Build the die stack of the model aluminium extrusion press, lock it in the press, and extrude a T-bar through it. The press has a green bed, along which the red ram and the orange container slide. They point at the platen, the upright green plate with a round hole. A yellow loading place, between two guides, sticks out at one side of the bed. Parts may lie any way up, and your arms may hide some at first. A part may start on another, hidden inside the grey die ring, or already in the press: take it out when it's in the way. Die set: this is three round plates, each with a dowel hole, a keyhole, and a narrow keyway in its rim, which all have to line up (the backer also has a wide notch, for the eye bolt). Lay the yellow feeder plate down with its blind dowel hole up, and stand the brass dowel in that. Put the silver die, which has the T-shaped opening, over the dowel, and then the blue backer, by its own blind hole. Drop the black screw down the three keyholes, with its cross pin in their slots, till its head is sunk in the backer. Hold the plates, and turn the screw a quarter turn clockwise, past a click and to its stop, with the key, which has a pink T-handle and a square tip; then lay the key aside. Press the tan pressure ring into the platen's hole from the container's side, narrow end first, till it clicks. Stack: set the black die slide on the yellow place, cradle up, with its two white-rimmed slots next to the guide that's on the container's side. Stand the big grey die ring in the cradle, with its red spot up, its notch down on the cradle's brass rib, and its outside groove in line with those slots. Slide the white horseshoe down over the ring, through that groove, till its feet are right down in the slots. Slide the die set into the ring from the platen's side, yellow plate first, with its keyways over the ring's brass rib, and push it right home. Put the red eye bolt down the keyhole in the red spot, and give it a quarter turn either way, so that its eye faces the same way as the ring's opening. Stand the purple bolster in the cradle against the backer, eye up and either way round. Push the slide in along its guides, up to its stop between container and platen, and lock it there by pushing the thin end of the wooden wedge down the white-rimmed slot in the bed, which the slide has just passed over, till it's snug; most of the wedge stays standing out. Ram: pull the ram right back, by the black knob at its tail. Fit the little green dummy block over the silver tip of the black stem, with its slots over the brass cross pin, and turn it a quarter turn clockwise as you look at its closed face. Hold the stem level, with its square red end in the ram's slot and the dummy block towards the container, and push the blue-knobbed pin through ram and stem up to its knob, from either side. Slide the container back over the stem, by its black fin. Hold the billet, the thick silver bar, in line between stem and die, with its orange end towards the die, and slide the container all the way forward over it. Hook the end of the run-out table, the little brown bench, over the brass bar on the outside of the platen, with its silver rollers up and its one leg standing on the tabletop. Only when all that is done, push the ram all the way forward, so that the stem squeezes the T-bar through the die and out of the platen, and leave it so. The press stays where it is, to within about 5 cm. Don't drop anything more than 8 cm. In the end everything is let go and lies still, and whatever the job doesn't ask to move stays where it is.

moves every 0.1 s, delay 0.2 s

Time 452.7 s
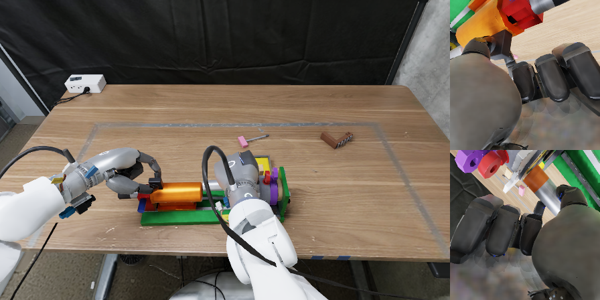C548 R503632342525591534499535406024e572607234 L456629342550587500500500600013e402595221

R499508498
R499508498
R499508498
R499507498
R499507498
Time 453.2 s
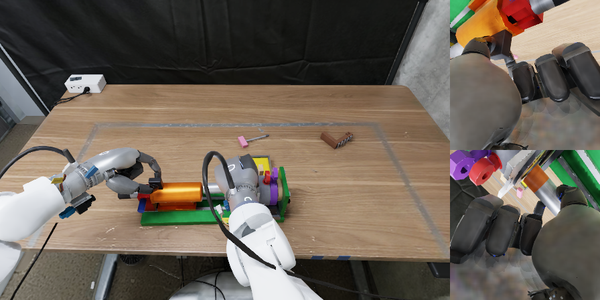C548 R503636342525591534499535406024e572607234 L456629342550587500500500600013e402595221

R499506499
R499505499
R499502499
R499501499
hold
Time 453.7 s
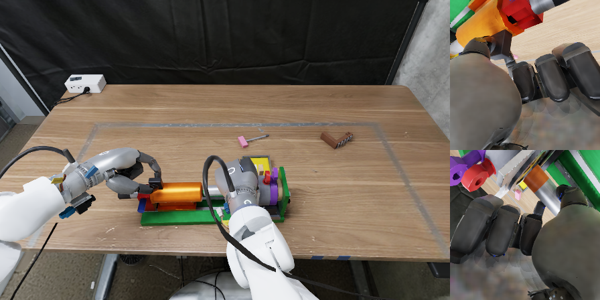C548 R503638342525591534499535406024e572607233 L456629342550587500500500600013e402595221

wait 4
R500500499 L503500500
L506500499
R500500499 L506500499
L507500499
L508500499
L508500499
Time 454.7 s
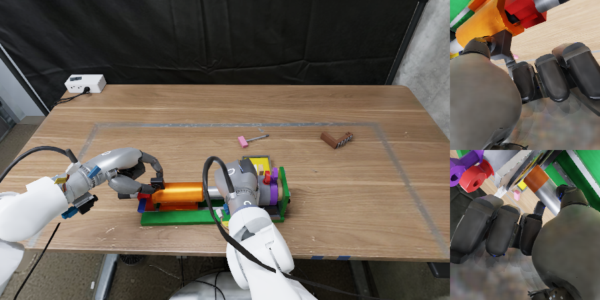C548 R503638341525591533499535406024e572607233 L458629342550587500500500600013e402595220

L509500499
L510500499
L509500499
L508500499
L509499499
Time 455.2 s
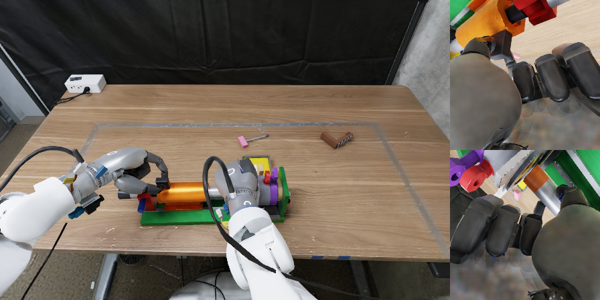C548 R503638341525591533499535406024e572607233 L461629342549587500500500600013e404596220

L509499499
L509500499
L509500499
L509499499
L509499499
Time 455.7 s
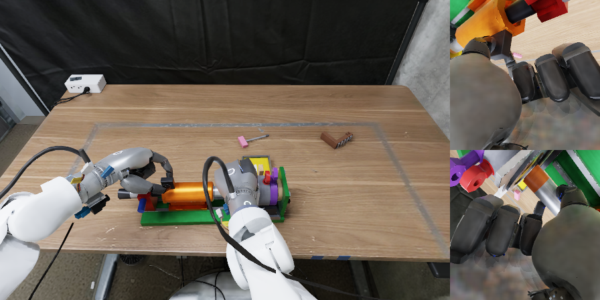C548 R503638341525591533499535406024e572607233 L464629342549587500500500600013e405597221

L510499499
L509499499
L509499499
L510499499
L508499499
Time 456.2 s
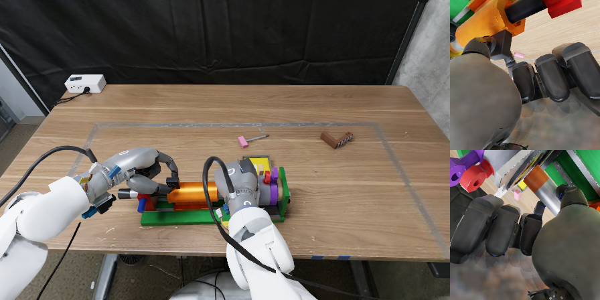C548 R503638341525591533499535406024e572607233 L467629342549587500499500600013e406598221

L505499499
L503499499
L503499499
L502500499
L502500499
L502500499
L502500499
hold
R500500500500500501523
R500500500500500501523
